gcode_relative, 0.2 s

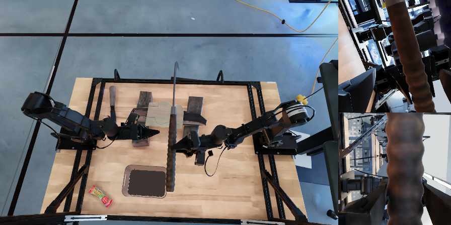R -102 16 252, -24 97 7, 0 -7 100, 35. L -30 86 241, 4 -100 4, -31 3 95, 64. Camera -302 25 1027, 42 1 -91, 2 -100 0

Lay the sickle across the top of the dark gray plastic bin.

T1 G91 G1 X2.0 Y6.2 Z0.5 A2.8 B-0.1 C-1.0 S0.0
T2 G91 G1 X-9.0 Y-0.3 Z3.1 A-1.8 B4.8 C0.1 S64.4
